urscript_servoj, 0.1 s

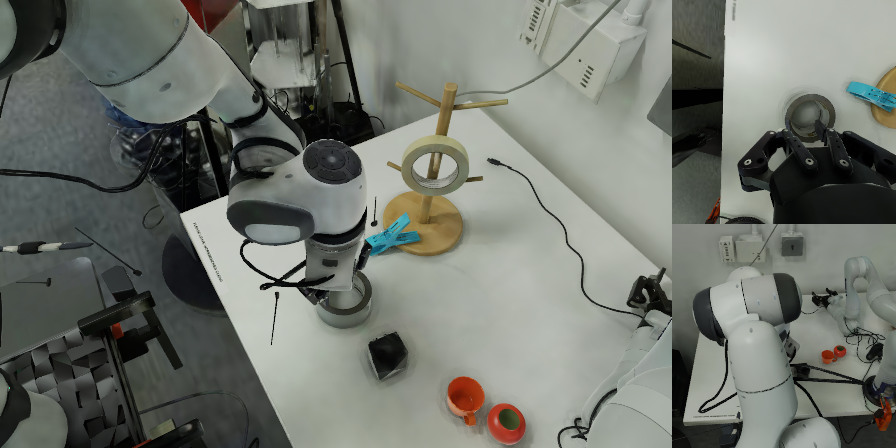R joints 22 28 -17 -134 37 160 51, 515 17 76, 5 7 -100, 98 19 7, 47. Camera 288 -407 865, 29 55 -78, 88 -47 0
servoj([0.3892, 0.4872, -0.3006, -2.3323, 0.6529, 2.7976, 0.8879])
rq_move(118)

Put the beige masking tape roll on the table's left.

servoj([0.1559, 0.3932, -0.1503, -2.3375, 0.9277, 2.6994, 0.5832])
rq_move(119)
